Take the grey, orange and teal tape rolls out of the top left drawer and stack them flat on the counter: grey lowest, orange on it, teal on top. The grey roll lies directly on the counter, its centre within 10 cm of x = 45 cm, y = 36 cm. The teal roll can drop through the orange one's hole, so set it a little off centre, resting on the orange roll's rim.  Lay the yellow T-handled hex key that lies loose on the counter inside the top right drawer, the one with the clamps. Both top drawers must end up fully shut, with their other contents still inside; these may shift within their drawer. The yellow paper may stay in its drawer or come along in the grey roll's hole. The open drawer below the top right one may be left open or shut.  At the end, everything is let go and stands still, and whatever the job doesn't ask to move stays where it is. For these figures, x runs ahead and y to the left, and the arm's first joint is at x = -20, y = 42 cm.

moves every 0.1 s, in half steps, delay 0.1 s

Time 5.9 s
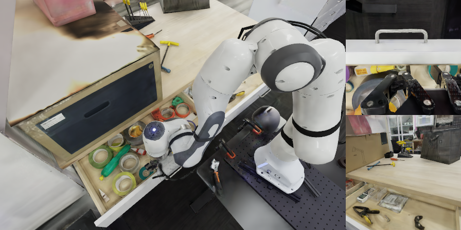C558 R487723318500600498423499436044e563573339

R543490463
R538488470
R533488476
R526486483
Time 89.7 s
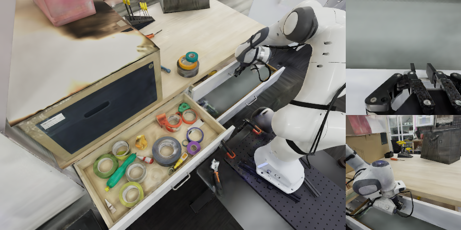C558 R613737482490599510425499434028e623592394

R473510539506506503500
R476510535504504500500
R481510528
R478508530
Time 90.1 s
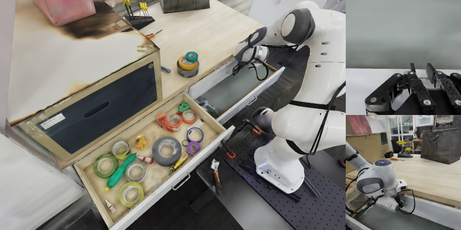C558 R611737485489599511424499435028e622594395

R476508532
R478508530
R476508532
R476508532
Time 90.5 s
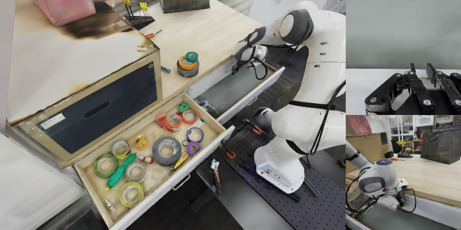C558 R610737486489599511424498435028e622595395

R478508530
R481508526
R485508522
R488508519
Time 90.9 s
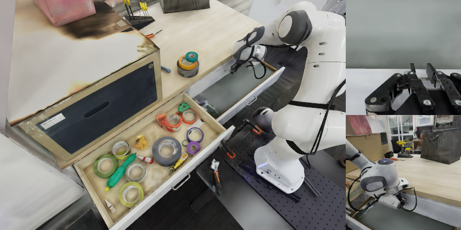C558 R608737488488599511424498435028e621596396

R488508517
R490508515
R492506513
R492504513
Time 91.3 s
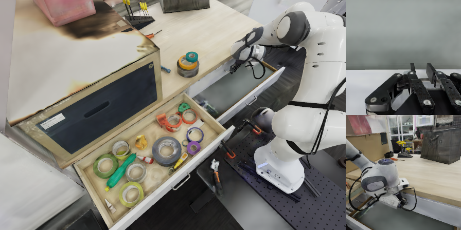C558 R608738489489599511423499436028e620596396

R493500511
R493498511
R493496511
R493494511
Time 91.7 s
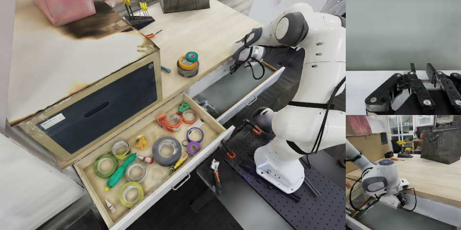C558 R608739489489599511423499436028e620597397

R493494511
R496480485
R497466457
R498460447
R491446420
R487436400
R477432385496500500500
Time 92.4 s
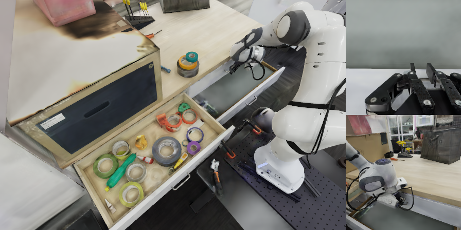C558 R606736487489598514423501436028e619594395

R470432376494502497500
R464436373493502495500
R462440373493502495500
R468444376493502493500
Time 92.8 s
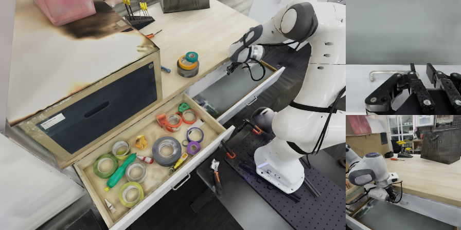C558 R597729477489599513424500436028e615585389

R474446378493502493500
R480446379493502493500
R481446381491502493500
R481446381491502491500
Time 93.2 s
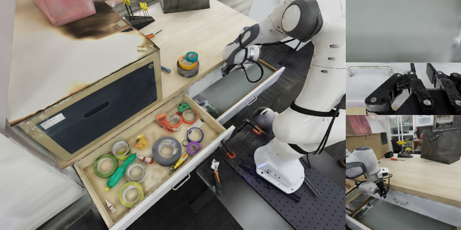C558 R586722467490599511423499436028e610577382

R482448379491500491500
R482448377489500491500
R484450375489500491500
R486450378489502491500
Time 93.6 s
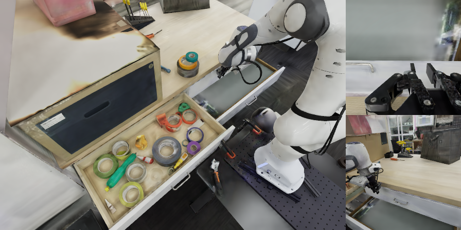C558 R577716457492599509424500435028e606571375

R488452378489502491500
R488456378489502491500
R488460378489502491500
R490462378491502493500
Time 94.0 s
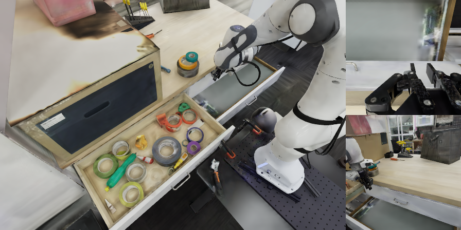C558 R567710447494600507423500436028e603565367

R490468378491502493500
R490472376493500493500
R490476376493500493500
R490480374493500493500
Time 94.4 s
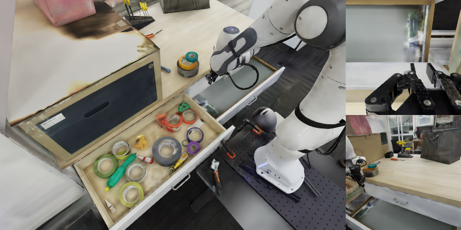C558 R558706436495600506423499436028e601562359

R490484376493502493500
R492486378493502493500
R494490380495502493500
R496492381495500491500
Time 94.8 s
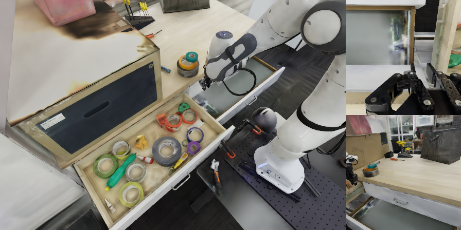C558 R548704423495600504423499436028e600559353

R497494383495500491500
R497496385497500494500
R499496387497502494500
R500498391497502494500
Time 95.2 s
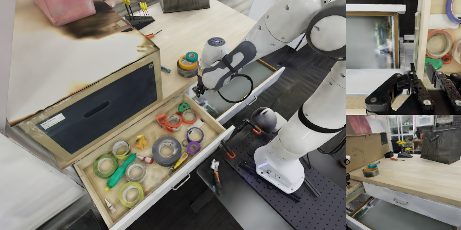C558 R539704410495600503423498436028e598558349

R500498395499502494500
R500498397499500494500
R499500399501500494500
R501500401501500494500
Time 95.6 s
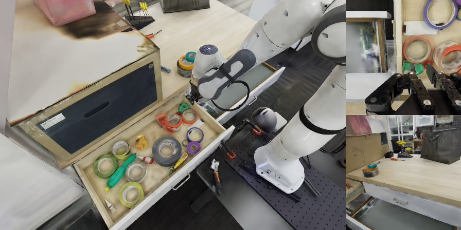C558 R530704397495600502423497436028e597557345

R503500404501502494500
R505500404501502494500
R509502404501502494500
R515502405501500492500
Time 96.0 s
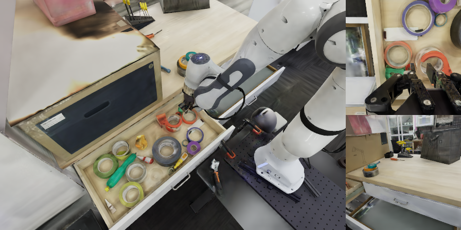C558 R521703384495600501423497436028e595557342

R519502406503500492500
R525502404503500492500
R529502405503502492500
R535502405503502492500
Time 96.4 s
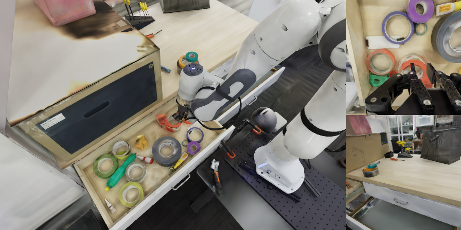C558 R514703369495600501424497436028e593557339

R541502408503502492500
R547502409503500492500
R550502411503500492500
R556502412505502493500
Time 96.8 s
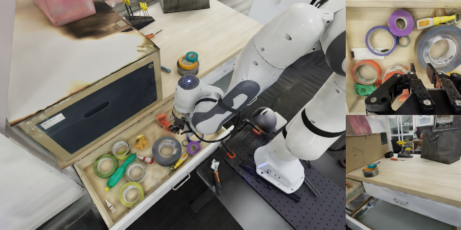C558 R510703354496600500424497436028e592556335

R560502414505502494500
R564502415505502494500
R566502417505502494500
R565504421505504494500
